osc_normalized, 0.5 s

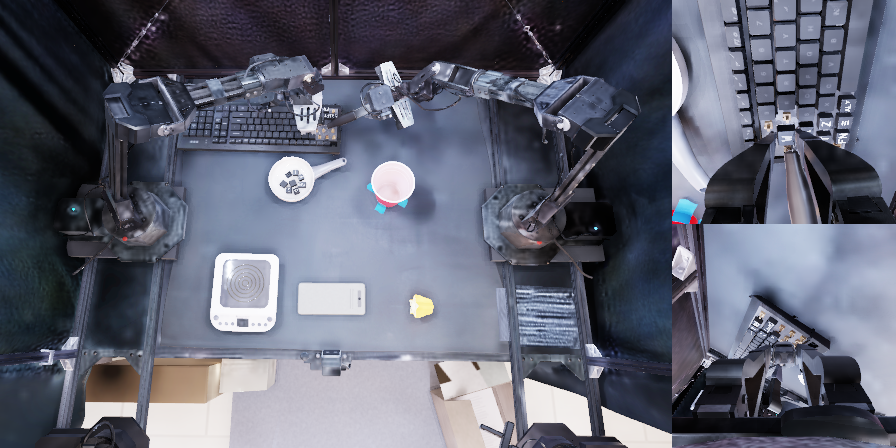R 273 -81 96, 5 67 -74, -85 -37 -39, 23. L 254 54 65, 1 -1 -100, 100 0 1, 14. Camera -254 -15 1004, 25 1 -97, 1 -100 -1

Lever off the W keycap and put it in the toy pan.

[0.000, 0.000, 0.000, 0.000, 0.000, 0.000, 1.00, -0.505, 0.351, 0.027, 0.039, 0.018, -0.010, 1.00]
